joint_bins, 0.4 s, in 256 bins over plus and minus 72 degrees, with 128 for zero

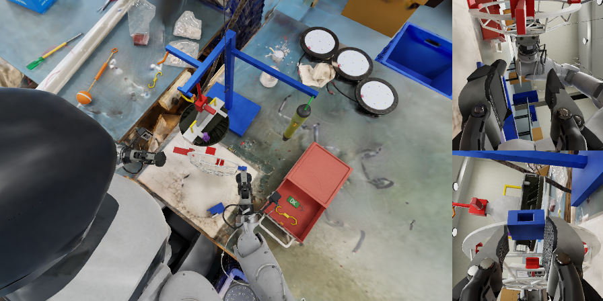R joints -42 -17 -9 -113 35 -44 -27, 370 -168 177, 79 61 7, 11 -2 -99, 32. L joints 119 -66 -88 -104 -24 -35 -55, 239 130 145, 49 -87 11, -13 5 99, 34. Camera 190 -218 992, 25 18 -95, 58 -81 0

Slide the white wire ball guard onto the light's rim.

132 130 127 133 139 123 149 0 128 128 128 128 128 128 128 72
